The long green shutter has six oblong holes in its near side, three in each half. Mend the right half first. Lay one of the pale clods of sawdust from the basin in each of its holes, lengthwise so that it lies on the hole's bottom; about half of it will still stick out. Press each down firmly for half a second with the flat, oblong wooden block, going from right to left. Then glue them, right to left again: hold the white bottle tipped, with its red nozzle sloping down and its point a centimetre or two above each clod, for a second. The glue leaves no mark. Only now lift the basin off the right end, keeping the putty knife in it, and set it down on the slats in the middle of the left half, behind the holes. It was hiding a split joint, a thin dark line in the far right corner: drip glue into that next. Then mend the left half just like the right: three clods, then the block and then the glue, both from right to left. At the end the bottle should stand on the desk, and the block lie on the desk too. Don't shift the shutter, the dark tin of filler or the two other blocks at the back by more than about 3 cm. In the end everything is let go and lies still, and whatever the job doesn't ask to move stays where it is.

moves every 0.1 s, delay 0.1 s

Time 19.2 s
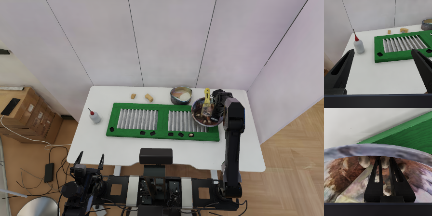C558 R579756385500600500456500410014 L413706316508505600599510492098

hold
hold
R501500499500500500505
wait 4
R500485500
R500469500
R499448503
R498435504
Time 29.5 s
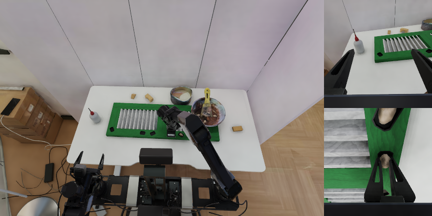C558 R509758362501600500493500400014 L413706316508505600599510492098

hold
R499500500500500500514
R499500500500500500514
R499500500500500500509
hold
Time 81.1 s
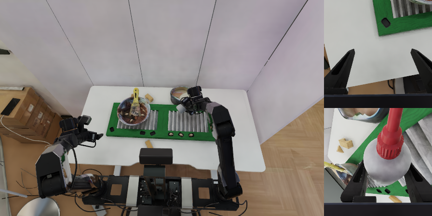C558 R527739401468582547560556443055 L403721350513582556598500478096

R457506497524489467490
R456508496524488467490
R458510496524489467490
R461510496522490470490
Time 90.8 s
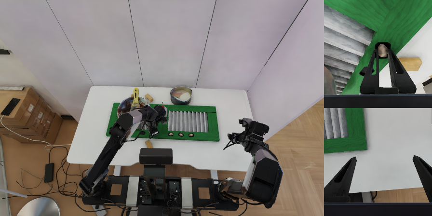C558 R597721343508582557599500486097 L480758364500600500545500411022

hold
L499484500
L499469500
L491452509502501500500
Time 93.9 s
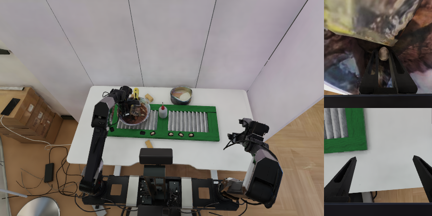C558 R597721343508582557599500486097 L435756398497599510532511406017

hold
hold
hold
L499501499500500500505
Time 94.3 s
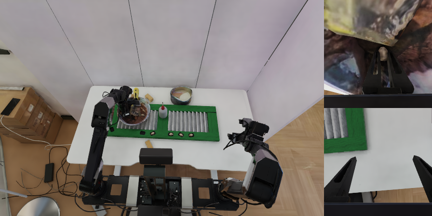C558 R597721343508582557599500486097 L435756398497599510532511406014

hold
hold
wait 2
L500486499
L501472499
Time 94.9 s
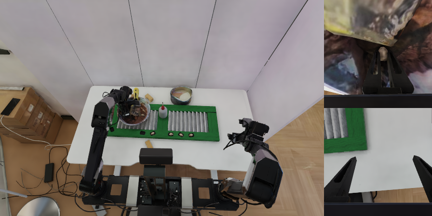C558 R597721343508582557599500486097 L435756398497599510532510406014

L502451499
L503438499
L512440491503504500500
L520449483504507500500
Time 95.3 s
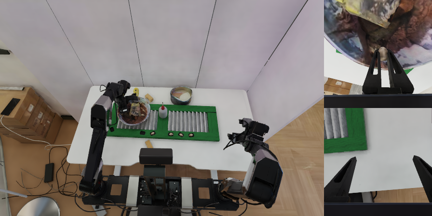C558 R597721343508582557599500486097 L435738396497600509532510406014

L534471466503514500500
L543487456504519500500
L546504448504520501500
L546512446504520501500
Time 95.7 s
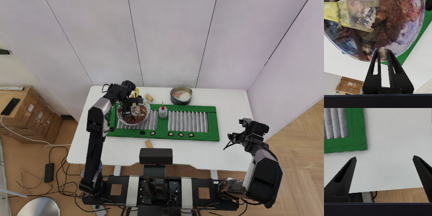C558 R597721343508582557599500486097 L447728385500599515515515402014

L542522449503519501500
L539528453503518501500
L525539469501513501500
L514548483500509501500
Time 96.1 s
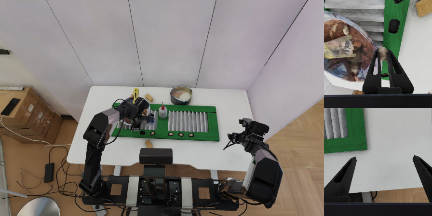C558 R597721343508582557599500486097 L463737367504598521492521403014

L503546496500503501500
L498541499
L499528501
L499520501
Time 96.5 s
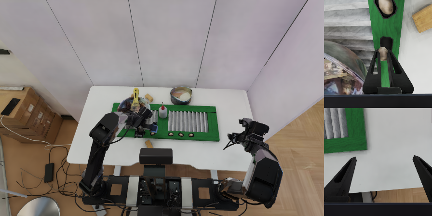C558 R597721343508582557599500486097 L464753366504598521487521403014

L499510500
L499504500
hold
hold
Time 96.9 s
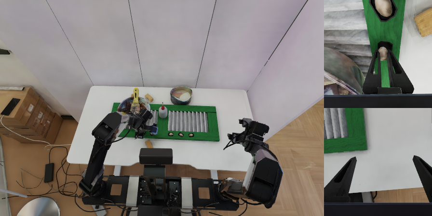C558 R597721343508582557599500486097 L464757366504598520487521403014

hold
L500501500500501500514
L500501500500500500514
L500500500500500500509
hold
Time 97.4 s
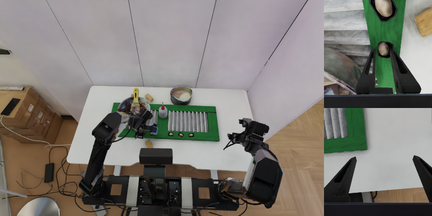C558 R597721343508582557599500486097 L464757366504598521486521403026

L501487498
L502473496
L505453495
L507440494
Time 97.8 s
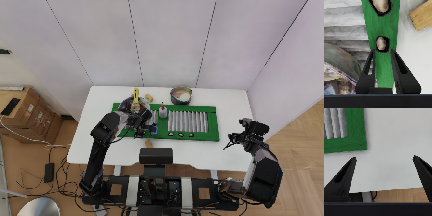C558 R597721343508582557599500486097 L463754365502598519486519403027

L507442503501502497500
L504448513501502496500
L498470534500503493500
L493488549499504491500
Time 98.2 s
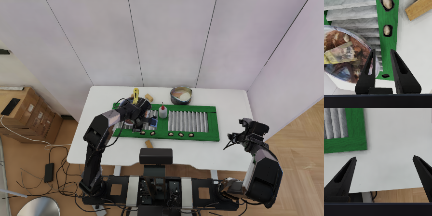C558 R597721343508582557599500486097 L465731367507598519484520403027

L488510554498502491500
L488521551497502492500
L490523540497502494500
L493523532498502495500
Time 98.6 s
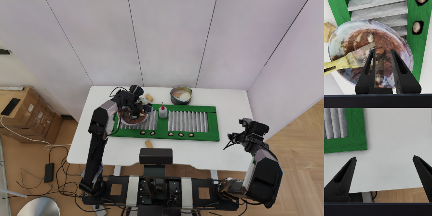C558 R597721343508582557599500486097 L462734386520597516481520404027

L496517521499501497500
L497512514499500498500
L499505506
L500501502
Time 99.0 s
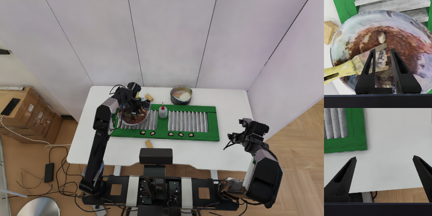C558 R597721343508582557599500486097 L461740394524596514481519404027

hold
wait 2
L503513500501502504500
L504526501502503509500
L507535501501503508500
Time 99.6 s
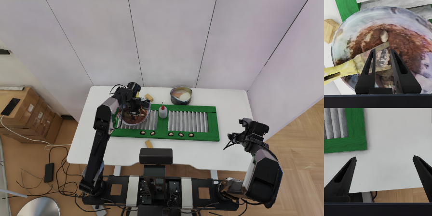C558 R597721343508582557599500486097 L460742396521596516480520404027

L509537500500503505500
L506528501500502503500
L504520500
L503510500500501500482
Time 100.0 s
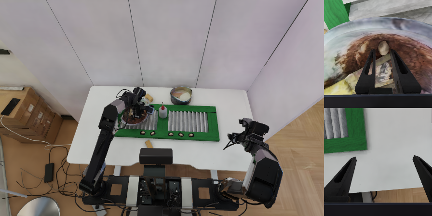C558 R597721343508582557599500486097 L462754397516598516476519405027

L502503500500500500482
L502500500500500500491
L502501499
L502501499
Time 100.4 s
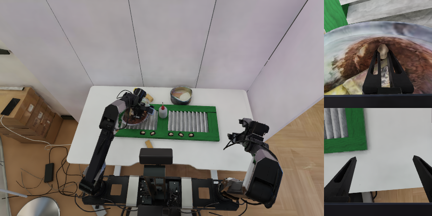C558 R597721343508582557599500486097 L462756397516598516476519405014

hold
L502500499500501500505
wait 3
L499486498
L498471497
